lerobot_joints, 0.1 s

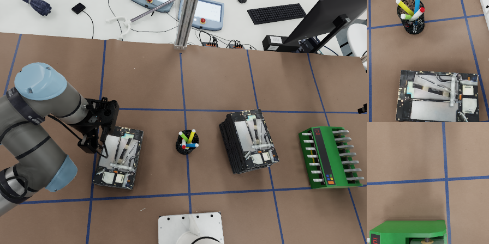R joints 89 -95 100 -85 137 11, 485 -769 239, 10 6 -99, -4 -100 -7, 87. L joints -52 -99 -128 -91 -134 41, 383 317 272, -5 -25 -97, -99 17 1, 88. Camera 149 195 980, 36 -18 -92, -7 -98 17
{"right_j1.pos": 89.2, "right_j2.pos": -94.6, "right_j3.pos": 100.1, "right_j4.pos": -84.9, "right_j5.pos": 137.4, "right_j6.pos": 11.0, "right_grip.pos": 99, "left_j1.pos": -51.5, "left_j2.pos": -98.7, "left_j3.pos": -127.7, "left_j4.pos": -91.1, "left_j5.pos": -134.1, "left_j6.pos": 40.9, "left_grip.pos": 100}

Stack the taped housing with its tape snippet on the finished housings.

{"right_j1.pos": 89.2, "right_j2.pos": -94.6, "right_j3.pos": 100.1, "right_j4.pos": -84.9, "right_j5.pos": 137.4, "right_j6.pos": 11.0, "right_grip.pos": 100, "left_j1.pos": -44.6, "left_j2.pos": -112.8, "left_j3.pos": -115.9, "left_j4.pos": -91.9, "left_j5.pos": -127.2, "left_j6.pos": 31.0, "left_grip.pos": 100}
